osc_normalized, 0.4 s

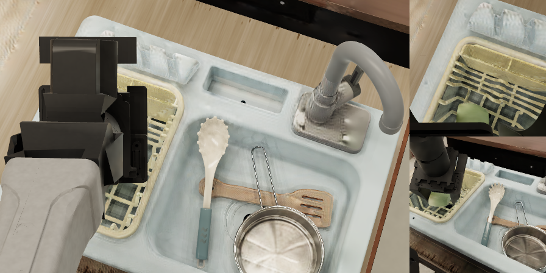R 219 91 59, 39 23 -89, 38 -92 -8, 58. Camera 53 -97 767, 32 12 -94, 34 -94 0

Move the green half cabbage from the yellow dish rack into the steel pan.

[-0.002, 0.000, 0.000, -0.002, -0.005, 0.005, -0.56]
